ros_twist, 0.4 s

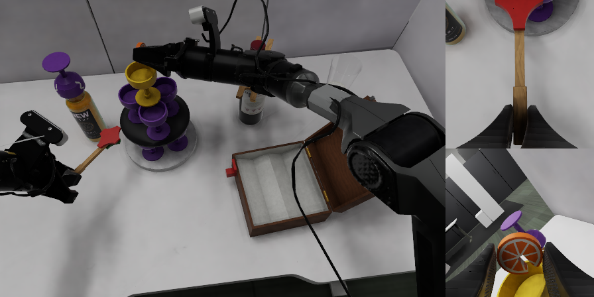R 480 90 265, 32 95 -1, 73 -25 -63, 36. L 317 251 138, 34 -27 -90, -64 -76 -1, 11. Camera 17 1 694, 51 -5 -86, -10 -99 0

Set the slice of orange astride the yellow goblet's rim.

right_twist: {linear: {x: -0.001, y: 0.001, z: -0.007}, angular: {x: 0.00, y: 0.01, z: 0.00}}
right_gripper: {position: 0.034}
left_twist: {linear: {x: 0.000, y: 0.000, z: 0.000}, angular: {x: 0.00, y: 0.00, z: 0.00}}
left_gripper: {position: 0.000}
